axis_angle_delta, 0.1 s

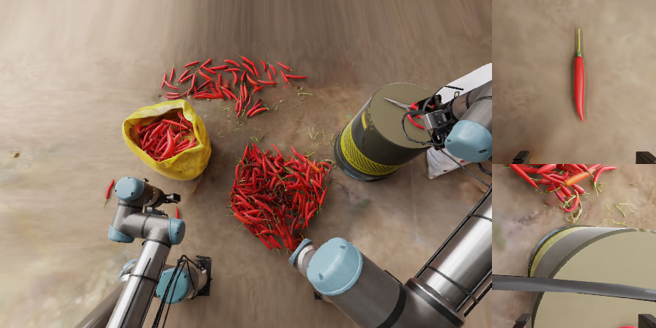R 493 -503 440, 20 -1 -98, 94 27 19, 88. L 309 392 146, 4 0 -100, -12 99 0, 87. Camera 144 -4 1131, 32 6 -94, 2 -100 -6

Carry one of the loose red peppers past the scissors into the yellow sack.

right position: 4.2 -4.7 0.4; rotation: 0.14 0.23 -0.96 26.0
left position: -0.8 0.3 -4.7; rotation: -0.19 0.95 0.23 2.3
